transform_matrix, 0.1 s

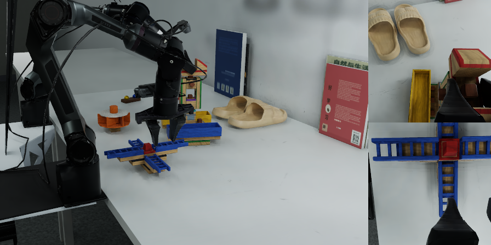R 202 -292 103, 7 26 -96, 100 -4 6, 40. L 399 -60 222, 69 -20 -69, -28 -96 0, 31. Camera -200 -1169 451, 44 84 -30, 89 -46 1
right matrix: 0.026 0.997 0.070 0.202 0.965 -0.043 0.259 -0.292 0.261 0.061 -0.963 0.103; gripper: 0.040
left matrix: 0.666 -0.282 0.690 0.399 -0.198 -0.959 -0.202 -0.060 0.719 -0.002 -0.695 0.222; gripper: 0.031

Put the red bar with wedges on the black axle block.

right matrix: 0.026 0.997 0.070 0.202 0.965 -0.044 0.260 -0.292 0.262 0.061 -0.963 0.103; gripper: 0.039
left matrix: 0.670 -0.280 0.688 0.398 -0.198 -0.960 -0.199 -0.060 0.716 -0.003 -0.698 0.216; gripper: 0.000
